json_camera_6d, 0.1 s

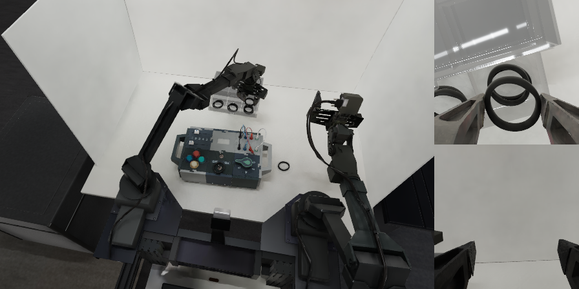R 354 -146 827, 12 -81 58, 99 13 -2, 67. L 144 -194 1182, 11 42 90, 86 42 -30, 44. Camera 976, 0 -56 -83
{"right": {"position": [0.354, -0.146, 0.827], "rotation": [0.063, -0.576, -0.815, 0.991, 0.133, -0.017], "gripper": 0.067}, "left": {"position": [0.144, -0.194, 1.182], "rotation": [0.503, -0.804, 0.318, 0.857, 0.418, -0.301], "gripper": 0.044}}

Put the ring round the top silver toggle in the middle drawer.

{"right": {"position": [0.354, -0.146, 0.827], "rotation": [0.063, -0.575, -0.816, 0.991, 0.132, -0.017], "gripper": 0.067}, "left": {"position": [0.142, -0.182, 1.199], "rotation": [0.504, -0.796, 0.335, 0.858, 0.419, -0.296], "gripper": 0.024}}
